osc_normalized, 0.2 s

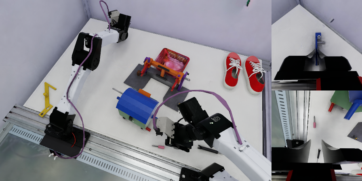R 97 -150 81, -7 44 -89, 99 16 0, 41. L 649 348 22, 65 60 -46, 69 -73 1, 7. Camera -153 -67 800, 50 17 -85, 33 -94 1

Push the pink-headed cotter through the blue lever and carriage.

[-0.033, 0.003, -0.052, 0.007, 0.011, -0.005, 0.07, 0.000, 0.000, 0.000, 0.000, 0.000, 0.000, 1.00]
